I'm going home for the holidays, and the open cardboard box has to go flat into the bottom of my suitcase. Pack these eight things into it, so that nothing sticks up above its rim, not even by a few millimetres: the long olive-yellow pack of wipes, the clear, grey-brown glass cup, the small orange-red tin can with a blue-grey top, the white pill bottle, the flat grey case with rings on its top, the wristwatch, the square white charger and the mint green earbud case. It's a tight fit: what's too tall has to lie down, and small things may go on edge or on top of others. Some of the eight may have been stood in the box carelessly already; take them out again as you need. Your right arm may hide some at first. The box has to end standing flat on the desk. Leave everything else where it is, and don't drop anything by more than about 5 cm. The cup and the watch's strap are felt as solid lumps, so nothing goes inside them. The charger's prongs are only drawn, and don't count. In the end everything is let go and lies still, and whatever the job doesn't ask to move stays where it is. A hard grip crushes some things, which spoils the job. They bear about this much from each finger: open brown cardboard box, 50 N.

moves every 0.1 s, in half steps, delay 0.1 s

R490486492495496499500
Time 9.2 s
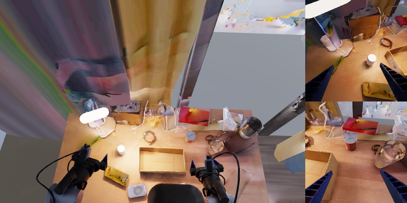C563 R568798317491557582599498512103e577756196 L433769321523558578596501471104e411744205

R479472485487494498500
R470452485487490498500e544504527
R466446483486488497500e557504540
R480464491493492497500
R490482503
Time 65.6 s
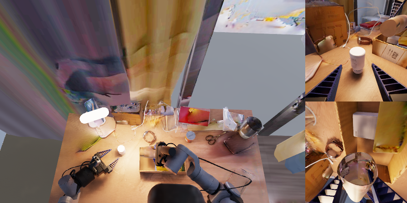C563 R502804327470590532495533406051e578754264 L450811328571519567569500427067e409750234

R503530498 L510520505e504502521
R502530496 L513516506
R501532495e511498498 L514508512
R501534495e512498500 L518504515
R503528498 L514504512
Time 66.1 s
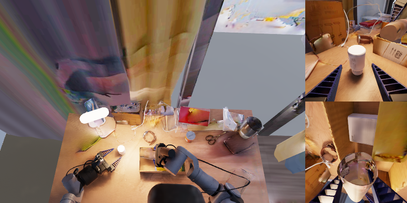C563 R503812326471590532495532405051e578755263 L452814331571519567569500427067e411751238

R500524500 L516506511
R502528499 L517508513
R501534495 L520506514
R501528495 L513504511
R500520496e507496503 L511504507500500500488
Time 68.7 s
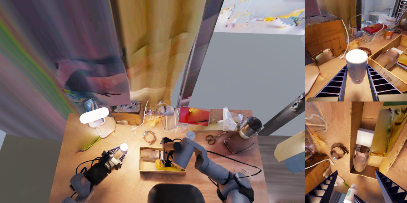C563 R513792325477594527507529405081e587743275 L463796331562527574576502435042e400740226

R529518520510474478500e508476521
R547522532513464467500e509462530
R565522545513456459500e510452536
R584518557513454452500e511446538
R597510568513454448500e510440536
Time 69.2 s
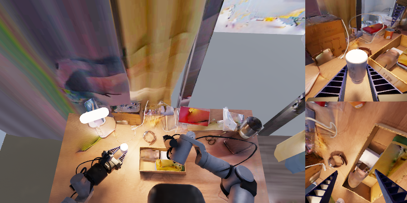C563 R526797334496595532549530418081e589734281 L463796331562527574576502435042e400740226

R606500571513456448500e511438533
R613488574511462449500e512438528
R611480571506468452500e509442523
R597472563504474460500e507450519
R577474547503482470500e507462512
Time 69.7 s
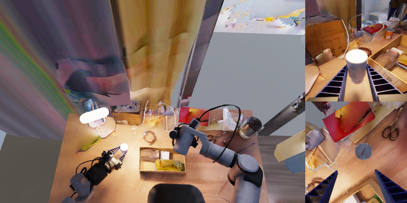C563 R553794351523587543582506443081e591721288 L463796331562527574576502435042e400740226

R547484528503490482500e504478507
R519494512500496493500e499490503
R507498503
hold
hold
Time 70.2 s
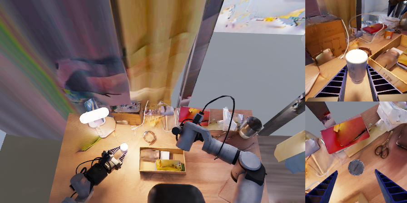C563 R559792355528585544585500447081e592717289 L463796331562527574576502435042e400740227

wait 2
L505498501501502502490e501500502
L521488504510510505490e502504508
L543476505522520510490e506508517
L566468500533530515490e509514527
L584462496540540520490e514516534
L596456489549548524490e517518543
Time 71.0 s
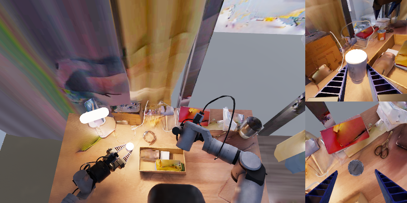C563 R559792355528585544585500447081e592717289 L476789331575519564558527423042e402742232

L604456479560554527490e519518551
L611464463567560530490e524518558
L611472452572566531490e527516563
L602482441578570532490e530512568
L591498433581574533490e532508572
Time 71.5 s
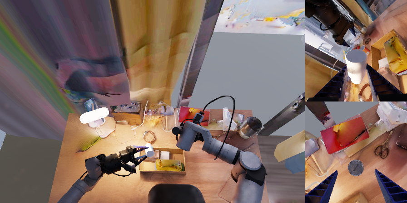C563 R559792355528585544585500447081e592717289 L504780320596515522500583444042e408746247

L574514429581576533490e536502574
L553528433580578531490e538498575
L531540439577580531490e541492576
L510548452574582530490e543486575
L489550467570580530490e543482572
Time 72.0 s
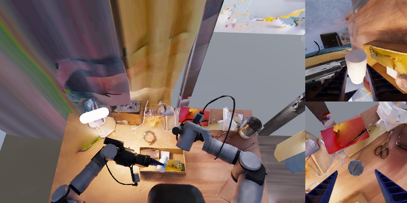C563 R559792355528585544585500447081e592717289 L515789303585546473462587531042e417745265

L472548484563578530490e542478566
L458542500554574531490e543476560
L450534514546568530490e542474554
L447524525541562529490e538472547
L448514529533554527490e535474542
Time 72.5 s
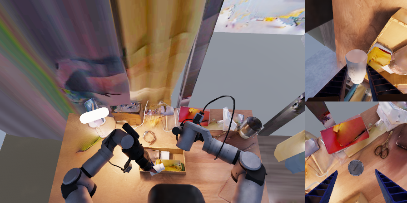C563 R559792355528585544585500447081e592717289 L504799303547579461481552583042e427740279

L451506532526546524490e530476534
L459502529520536521490e525480527
L471498522514524515490e519486519
L484498512507514508490e511492510
L495500503502506503490e508498505
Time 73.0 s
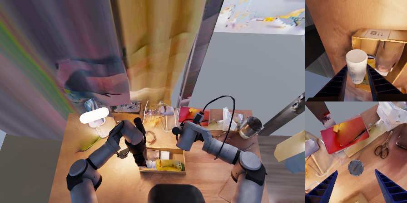C563 R559792355528585544585500447081e592717289 L493800310518593467505532594042e433735286

hold
hold
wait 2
R498512501 L500506500
R498524501 L500510500
R502532499 L501512502
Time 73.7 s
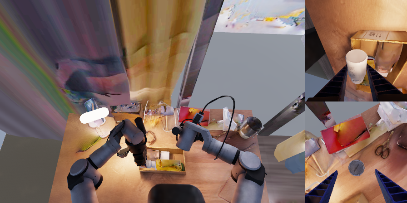C563 R558793355527585545585500448081e592717289 L493801310517593467505532594042e433734287

R507532496 L500510500e494482509
R505532497 L500510500e490478511
R503532498 L493510504
R503536498 L497510502
R505532497 L499510503
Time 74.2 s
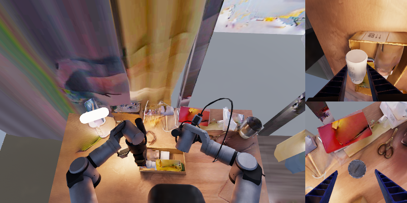C563 R558800356527585545585501448081e590720288 L493803310517593467505533594042e433732288

R504530495 L500518500
R503530498 L502526499
R505532497 L499532498e501498502
R507532496 L499532498e501498502
R504524495 L494520501
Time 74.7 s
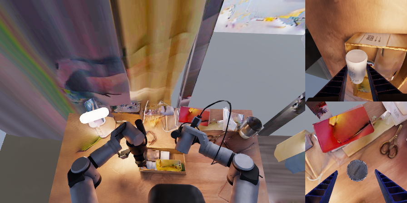C563 R558806356527585545585501448081e588723288 L493808310518593467505533594042e434733288

R502522496 L498520501
R503526498 L502526499
R505532497 L501532497
R505532497 L499532498
R504522495 L499520498
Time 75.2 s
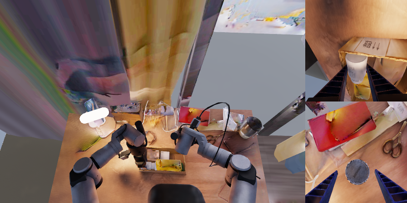C563 R558812356527585545585501447081e587726287 L493815311517593467505532595042e435734287

R504516495499500498488 L499512498
R503514498499500498488 L502512499
R504514495499502498460 L501510502500498500514
R504510495500502500460 L499506503500498500507
R502508496500500500460 L499504503500500500505
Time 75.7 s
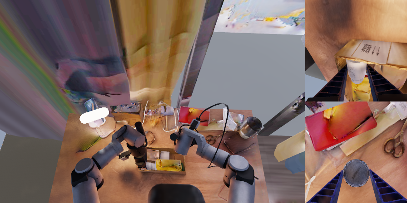C563 R559814356528585545585500447056e586727287 L493818311518593468504532595050e436735287

R502508496500500500460
R503480493497500499460 L499482505
R503452493497500499460 L495462510
R488422488 L494440520
R471408475 L493432523502502499500
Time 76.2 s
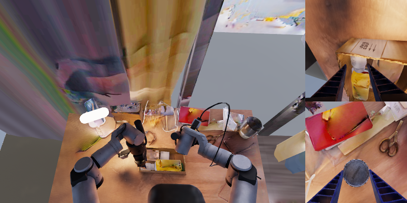C563 R559806353529585544584499446056e588724288 L492811313517593467504533594048e436732289

R462408464 L496428533505508501500
R463406466 L497430537507512503500
R466412467 L500432539509516504500
R468416470 L500436539510518505500
R482440485 L503454524507512503510e507452519
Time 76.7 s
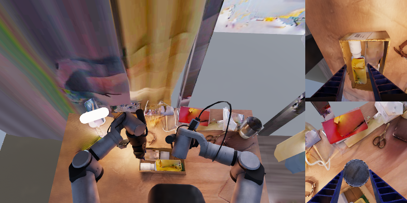C563 R551785343529586543585499447056e591716290 L491794321511595471514528595048e437724294

R491462501e500460512 L502472508503504501510e496464512
R499484503e501468509 L492492502501500502505
R500490507
R501496502
R499496503
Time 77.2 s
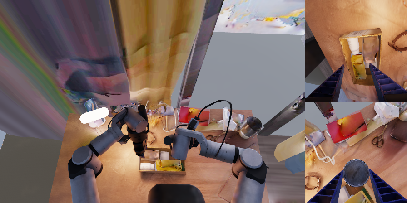C563 R550781343528585544585499447056e591710291 L491790322510595472516527595057e438718296

R499496503
R499496503
R499496503
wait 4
L501502506504504500500e503500501
L504512526512514497500e508500502
L507522550521526496500e519498505
L509528569529536499500e529496508
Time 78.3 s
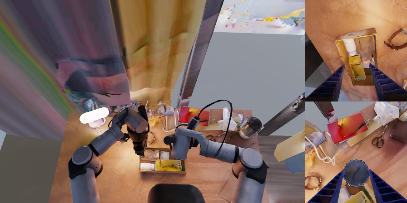C563 R550781343528585544585500447056e591710291 L491793328509597479527518595057e439718296

L509528581536546502500e533496508
L508524586536552506500e535496507
L509518584535550507500e535496507
L507510577531546509500e529496506
L504506561524538509500e524496504
